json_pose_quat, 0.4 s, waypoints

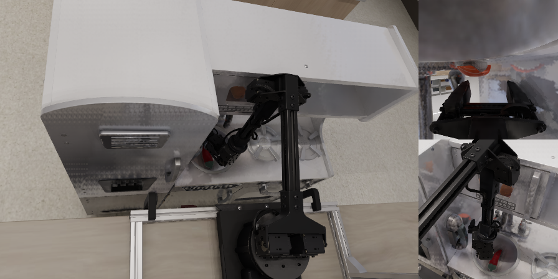R 346 62 45, 78 51 -36, -53 85 5, 52. Camera -10 250 729, 40 -31 -86, -9 -95 30
{"arm": {"position": [0.346, 0.062, 0.045], "rotation": [0.538, -0.215, 0.796, 0.173], "gripper": 0.052}}

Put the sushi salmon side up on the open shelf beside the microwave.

{"arm": {"position": [0.352, 0.067, 0.021], "rotation": [0.476, -0.220, 0.836, 0.161], "gripper": 0.053}}
